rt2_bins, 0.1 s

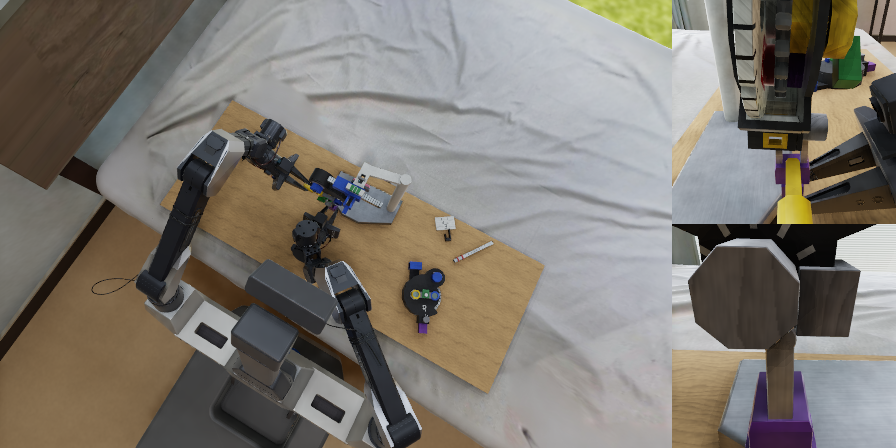R 423 84 59, 92 2 -40, 4 -100 3, 24. L 429 177 128, 2 -87 -50, -100 -3 1, 15. Camera 148 -81 1229, 20 11 -97, 49 -87 0

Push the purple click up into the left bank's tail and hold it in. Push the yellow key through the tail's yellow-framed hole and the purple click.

0 130 129 128 129 126 127 255 128 128 128 128 128 128 255
